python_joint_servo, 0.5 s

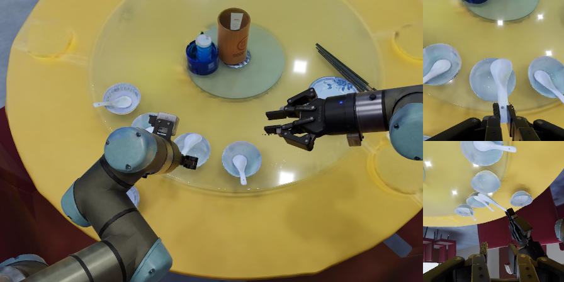R joints 68 -88 97 -66 -36 -128, 500 -78 346, 0 87 -50, -100 0 0, 31. L joints 51 -105 133 -140 -80 147, 447 120 193, 41 -11 -90, -8 -99 8, 12. Camera 84 -37 1003, 47 10 -88, 21 -98 0
right.servo_j([1.178, -1.541, 1.686, -1.146, -0.636, -2.242])
right.gripper.move(0.031)
left.servo_j([0.887, -1.840, 2.314, -2.448, -1.391, 2.569])
left.gripper.move(0.012)

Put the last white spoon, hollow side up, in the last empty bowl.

right.gripper.move(0.030)
left.servo_j([0.858, -1.868, 2.340, -2.449, -1.320, 2.634])
left.gripper.move(0.000)
